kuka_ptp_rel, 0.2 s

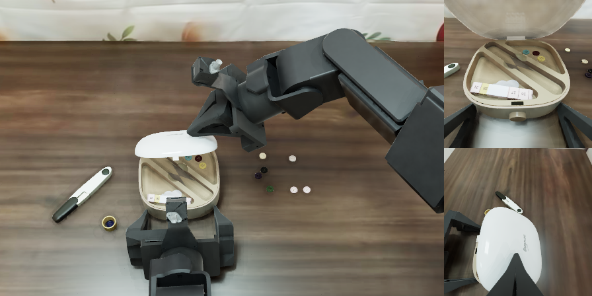R joints -66 14 74 -44 -45 64 14, 530 21 119, -6 79 -61, 100 8 0, 0. L joints 19 -10 -65 89 25 66 -20, 448 45 19, 91 6 -40, 6 -100 0, 96. Camera 103 -14 770, 52 0 -85, 0 -100 0

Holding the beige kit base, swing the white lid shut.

R: PTP_REL {A1 0.16, A2 -0.80, A3 -0.08, A4 0.62, A5 6.72, A6 3.73, A7 -4.94}
L: GRIP(92.8)
